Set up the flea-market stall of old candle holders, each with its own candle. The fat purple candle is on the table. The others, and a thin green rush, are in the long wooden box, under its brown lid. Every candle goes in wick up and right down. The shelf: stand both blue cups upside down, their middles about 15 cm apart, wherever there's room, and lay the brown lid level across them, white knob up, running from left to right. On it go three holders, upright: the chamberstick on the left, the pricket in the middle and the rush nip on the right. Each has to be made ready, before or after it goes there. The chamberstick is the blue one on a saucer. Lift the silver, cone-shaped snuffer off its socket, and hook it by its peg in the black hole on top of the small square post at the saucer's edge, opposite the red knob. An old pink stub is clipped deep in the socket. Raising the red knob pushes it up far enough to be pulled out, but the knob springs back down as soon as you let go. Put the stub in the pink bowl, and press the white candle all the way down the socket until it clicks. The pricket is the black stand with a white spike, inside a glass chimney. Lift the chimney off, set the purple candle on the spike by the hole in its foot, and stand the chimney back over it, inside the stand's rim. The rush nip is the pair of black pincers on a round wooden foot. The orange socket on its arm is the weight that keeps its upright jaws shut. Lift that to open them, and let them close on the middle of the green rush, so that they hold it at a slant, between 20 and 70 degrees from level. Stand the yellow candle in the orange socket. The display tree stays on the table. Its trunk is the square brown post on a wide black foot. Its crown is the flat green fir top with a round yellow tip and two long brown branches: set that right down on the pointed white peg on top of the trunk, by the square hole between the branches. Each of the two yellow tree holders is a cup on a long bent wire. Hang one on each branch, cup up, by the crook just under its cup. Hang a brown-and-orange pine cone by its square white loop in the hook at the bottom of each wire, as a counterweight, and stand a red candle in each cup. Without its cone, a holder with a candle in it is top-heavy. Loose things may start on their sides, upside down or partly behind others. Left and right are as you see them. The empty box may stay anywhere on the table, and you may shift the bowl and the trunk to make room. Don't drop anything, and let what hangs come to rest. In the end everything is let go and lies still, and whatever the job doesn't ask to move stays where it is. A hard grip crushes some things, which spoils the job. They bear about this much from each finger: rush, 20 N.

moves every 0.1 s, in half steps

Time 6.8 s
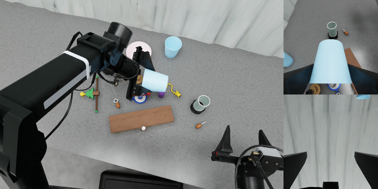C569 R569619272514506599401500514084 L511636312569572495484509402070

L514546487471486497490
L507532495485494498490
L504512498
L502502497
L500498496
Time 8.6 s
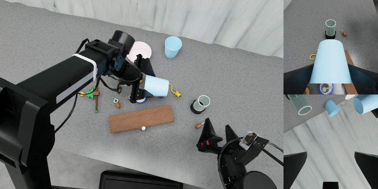C569 R552626278495528596418444512084 L512642311570571491488499401070

R428516548492498581500
R433512547493500575500
R433512547494496570500
R435512548496496567500
R435512548497496565500
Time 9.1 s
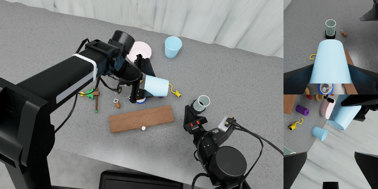C569 R536634288477531592458411520084 L512642311570571491488499401070

R439510548496496562500
R441510549497496561500
R449508544495496555500
R456506539497496549500
R467504532497496540500
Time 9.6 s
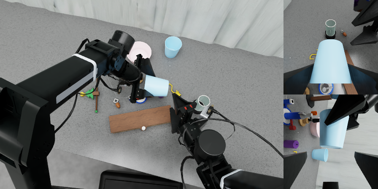C569 R524639298463524590497403525084 L512642311570571491488499401070

R476504525496496530500
R489500515499498518500
R499502506500500507500
hold
hold
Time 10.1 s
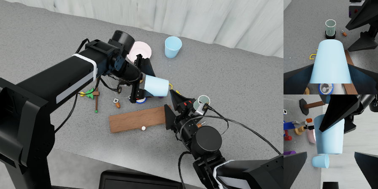C569 R521638301460520589507403525084 L512642311570571491488499401070

R502504501
R502506501
hold
hold
hold
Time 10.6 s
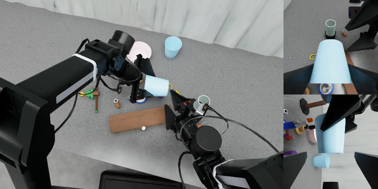C569 R522639301460521589507404525084 L512642311570571491488499401070

hold
R492504518
R482508536
R478510541
R479514536
R484514532
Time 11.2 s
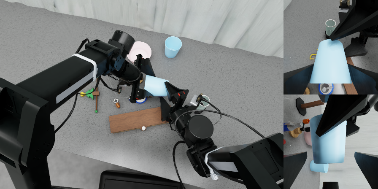C569 R518640309459519589508403524084 L512642311570571491488499401070

R486514529
R491512520
R492510514
R494508506496500500460
R497506501496500500460
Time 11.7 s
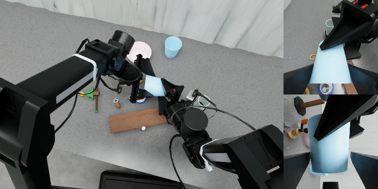C569 R516641313459520589507404525066 L512642311570571491488499401070

R499506497498500499474
R498502499500500500482
R498500499500500500482
R498500499500500500482
hold
L500502500502498501515
L500502500502498501515
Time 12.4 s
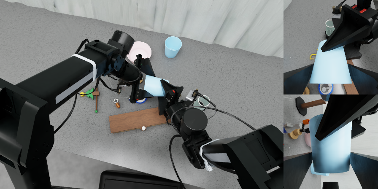C569 R516642313459521589507404526062 L512642311570571492489500401077

L499500502502500501511
hold
hold
hold
hold
L491494499
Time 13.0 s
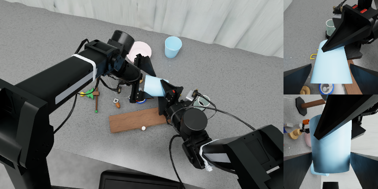C569 R516642313459521589507404526062 L512642311570571492488500401083

L483484502
L475474504
L469468505
L466464503
L465462500
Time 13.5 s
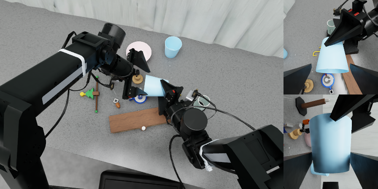C569 R516642313459521589507404526062 L506636313570572493489501401083

R503490502501500494490 L462458501
R508480502502500489490 L461458503
R539484509507504469490 L477474500
R569496517509506449490 L490490497
R604512524509506433490 L500498496
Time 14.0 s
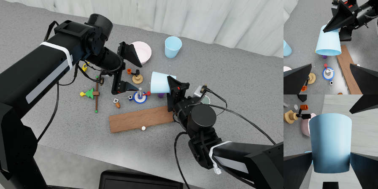C569 R525638315467524591488403521062 L499630314570572493489501401083

R623522528508504426490 L502496497
R631530530505500424490 L504496498
R629530529503496428490 L503498499
R629534529501494431490 L501498498
R629538529498492432490
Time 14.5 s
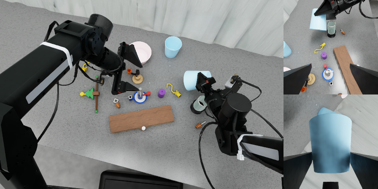C569 R558645323486535593439423520062 L500629313570571492488501401083

R626540530495492432490
R626540530494490434490
R627544528491488437490
R627546528491488437490
R616548524489488440490
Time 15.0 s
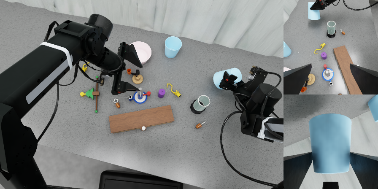C569 R590655330501544590409463519062 L500629313570571492488501401083

R605550522487488444490
R584546519487488451490
R570542515488488458490
R542538508490490469490
R524534502493494477490
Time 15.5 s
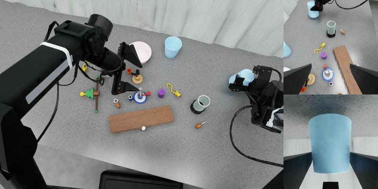C569 R607666334510550586401496514062 L500629313570571492488501401083

R508526502495496488490
R504516505499498495490
R502510504
R501510503
R501508503
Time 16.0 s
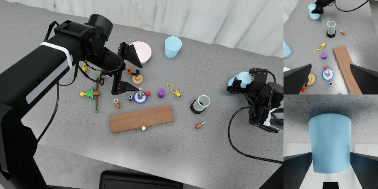C569 R608670334511551585401499513062 L500629313570571492488501401083

R500506504
R500502504
hold
hold
hold
hold
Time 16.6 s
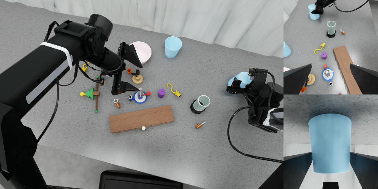C569 R608670334511551585401500513062 L500629313570571492488501401083

hold
hold
R500500500500498500514
R500500500500498500514
R500500500500500500511 L502498501
hold
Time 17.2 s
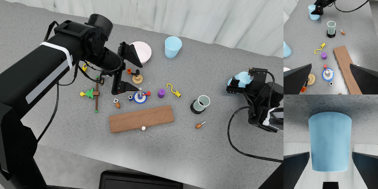C569 R608670334510551586401500512075 L500629314570571493488501401083

R500494484 L500496504513510505500
R498488468 L499494509527520513500
R497470450 L508506530551536523500
R495458437 L517520547568548530500
R496448444 L529544570584558538500
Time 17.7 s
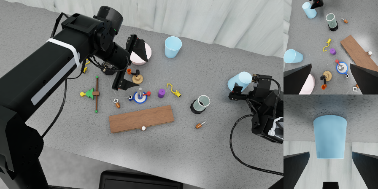C569 R607665324511551585401500513075 L503630319559581502462530413083

R497444457 L537558587595566544500
R499436478 L545568601601570545500
R500432493 L549570607604570544500
R498444499 L550572613605570545500
R498458499 L553570615606570544500
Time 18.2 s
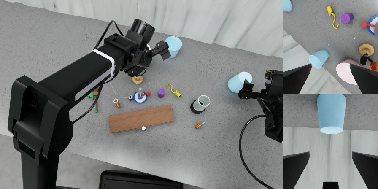C569 R607649321511549586401500513075 L514647340542582539415551485083

R497484498 L557564612605568543500
R497496498 L556558609601566541500
L549546594590556536500
L543536576578550529500
L531520558560536521500
